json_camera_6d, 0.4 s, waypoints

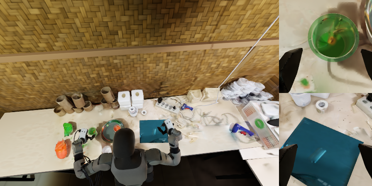R 188 263 928, -42 -16 90, 87 -35 34, 82. L -432 360 994, 17 -12 98, 98 16 -15, 81. Camera 1088, -1 -62 -79
{"right": {"position": [0.188, 0.263, 0.928], "rotation": [-0.257, -0.925, -0.282, 0.872, -0.347, 0.345], "gripper": 0.082}, "left": {"position": [-0.432, 0.360, 0.994], "rotation": [0.137, -0.980, -0.146, 0.976, 0.159, -0.147], "gripper": 0.081}}

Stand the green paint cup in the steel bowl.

{"right": {"position": [0.188, 0.263, 0.928], "rotation": [-0.257, -0.924, -0.282, 0.872, -0.347, 0.344], "gripper": 0.082}, "left": {"position": [-0.424, 0.346, 1.022], "rotation": [0.146, -0.979, -0.146, 0.974, 0.168, -0.155], "gripper": 0.082}}
